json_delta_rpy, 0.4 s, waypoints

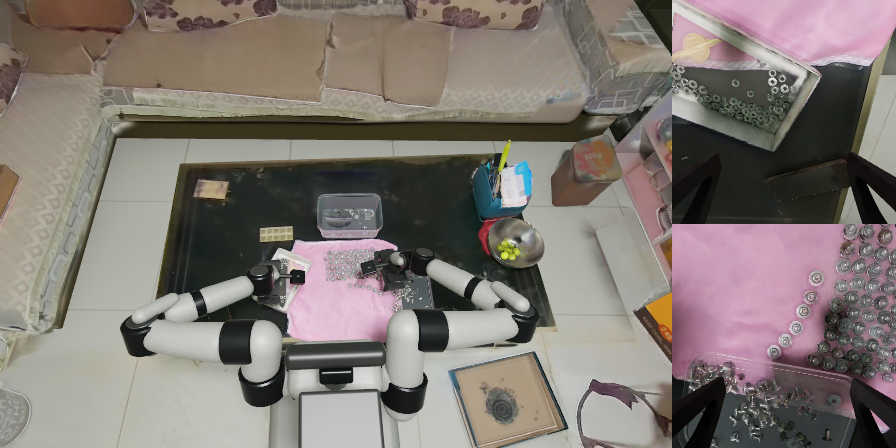R 340 -175 118, -4 28 -96, 98 21 2, 89. L 304 185 151, 2 2 -100, -100 0 -2, 89. Camera -140 14 1345, 49 -3 -87, -5 -100 1

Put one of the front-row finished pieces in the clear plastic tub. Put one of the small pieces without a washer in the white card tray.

{"right": {"position": {"x": -1.6, "y": -4.9, "z": -1.2}, "rotation": {"roll": -0.8, "pitch": -0.6, "yaw": -0.4}}}
